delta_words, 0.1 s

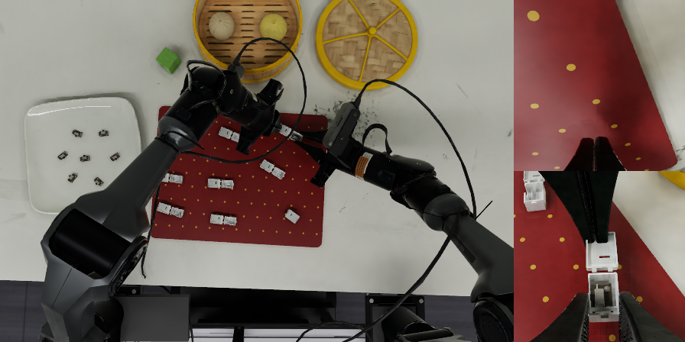R 98 656 96, -71 58 39, 48 0 88, 15. L 40 663 123, 46 88 -10, 45 -14 88, 0. Camera 696, 1 100 5, 100 -1 0

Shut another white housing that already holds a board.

R left 1 down 4 tipaway 0 close 15 L right 6 up 13 near 3 tipaway 1
